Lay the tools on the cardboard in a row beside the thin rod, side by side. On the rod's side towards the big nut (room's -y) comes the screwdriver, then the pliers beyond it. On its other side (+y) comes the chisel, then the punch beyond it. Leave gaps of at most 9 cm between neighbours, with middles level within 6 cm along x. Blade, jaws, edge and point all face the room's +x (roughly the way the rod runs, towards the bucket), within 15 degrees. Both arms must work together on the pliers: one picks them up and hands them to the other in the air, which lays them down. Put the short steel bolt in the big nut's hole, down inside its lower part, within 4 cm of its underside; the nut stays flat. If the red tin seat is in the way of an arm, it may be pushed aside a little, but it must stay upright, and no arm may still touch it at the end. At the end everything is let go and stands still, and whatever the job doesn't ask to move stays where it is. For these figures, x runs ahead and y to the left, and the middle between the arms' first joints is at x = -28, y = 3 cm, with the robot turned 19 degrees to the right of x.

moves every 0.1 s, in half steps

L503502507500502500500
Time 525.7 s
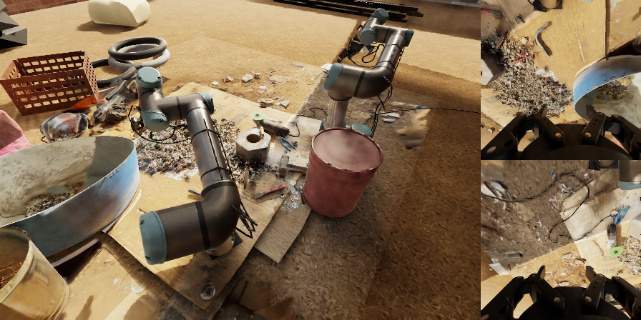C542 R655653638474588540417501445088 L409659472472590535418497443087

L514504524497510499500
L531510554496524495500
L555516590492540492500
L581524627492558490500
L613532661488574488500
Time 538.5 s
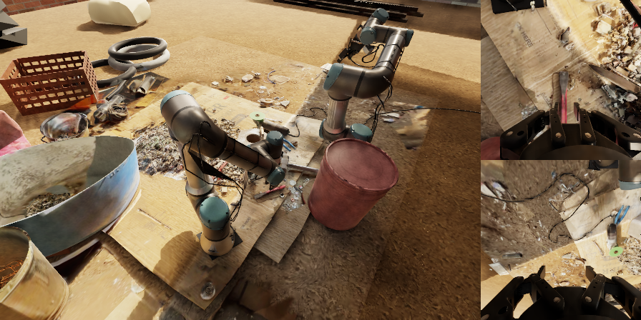C542 R655653638474588540417501445088 L539749474500600500457500590038

L495526489
L496522491
L497522493
L498522494
L498522496
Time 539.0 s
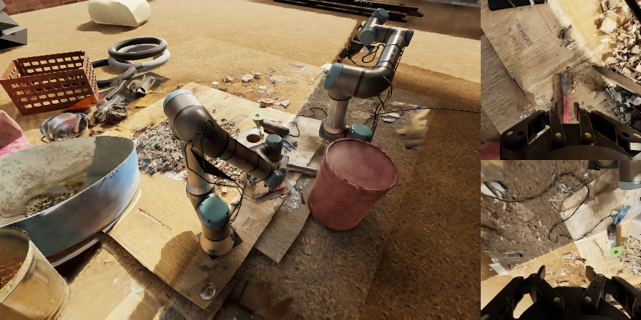C542 R655653638474588540417501445088 L538753472500600500457500590038

L499522498
L499518498
L500518500
L500516500
L500516500
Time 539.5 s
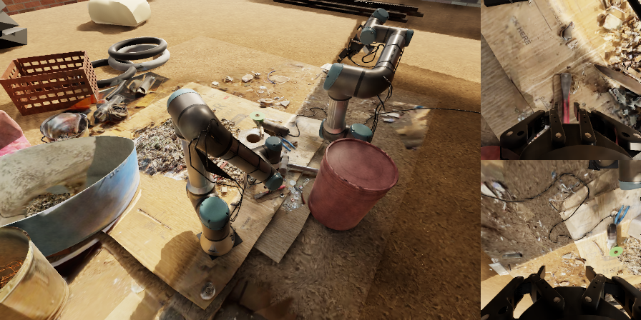C542 R655653638474588540417501445088 L538755472500600500457500590038

L500514500
L500512500
L500512500
L500510500
L500510500
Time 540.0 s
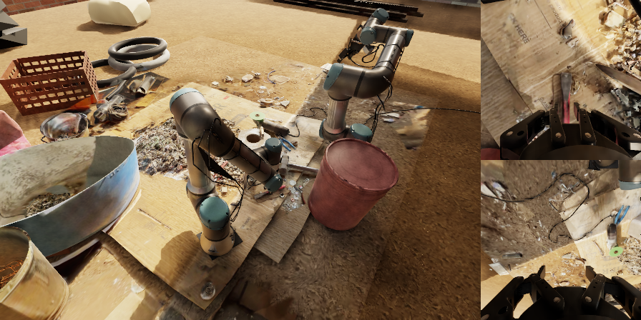C542 R655653638474588540417501445088 L538757472500600500457500590038

L500510500
L500510500
L500510500
L500510500
L500510500
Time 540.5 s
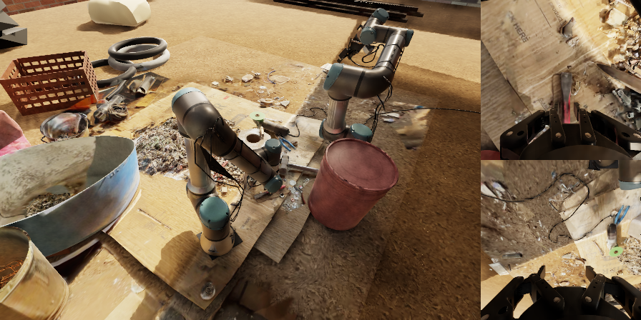C542 R655653638474588540417501445088 L538758472500600500457500590038

L500510500
L500510500
L500508500
L502506499
L502504499
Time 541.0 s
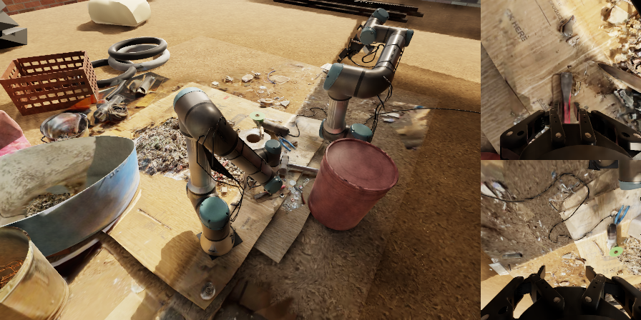C542 R655653638474588540417501445088 L538760472500600500457500590038

hold
hold
hold
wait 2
L498500501500500500462
L498498501500500500462
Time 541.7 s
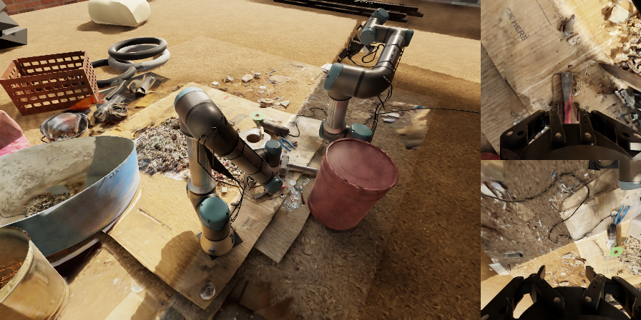C542 R655653638474588540417501445088 L538760472500600500457500590038

L498498501500500500462
L498498501
L498486501500500500478
L501474502500500500481
L501464502500500500481
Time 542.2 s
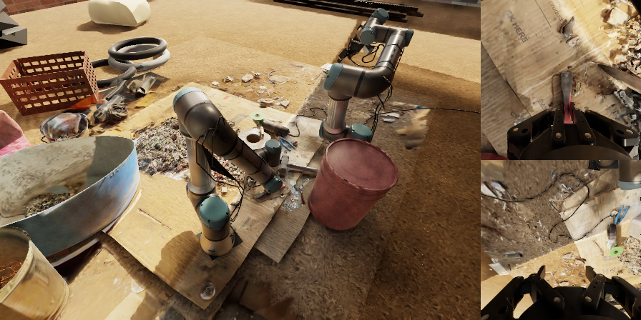C542 R655653638474588540417501445088 L538759472500600500457500590019

L503464503500500500481
L503460501500514500490
L503458501500528500490
L503456501500542500490
L503454501500552500490
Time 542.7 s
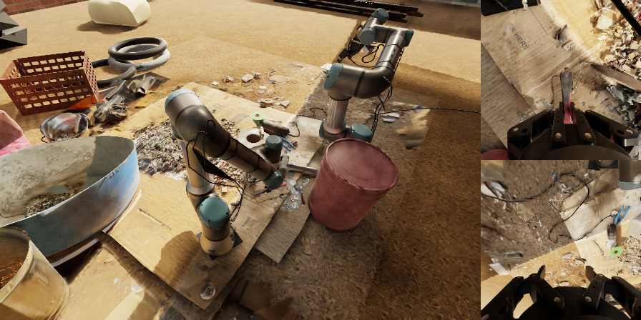C542 R655653638474588540417501445088 L538753472500600500466500594019

L503452501500558500490
L503452501500560500490
L504450500500562500490
L504450500502562499490
L504450500502562499490
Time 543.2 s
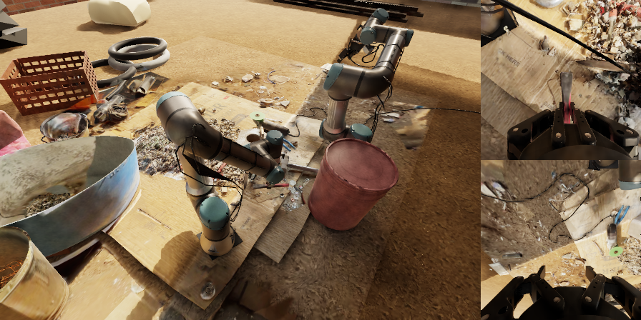C542 R655653638474588540417501445088 L538746472499600500496500600019

L503450501502562499490
L503452501499562498490
L503452501499562498490
L503452501499564498490
L503450501500562500490
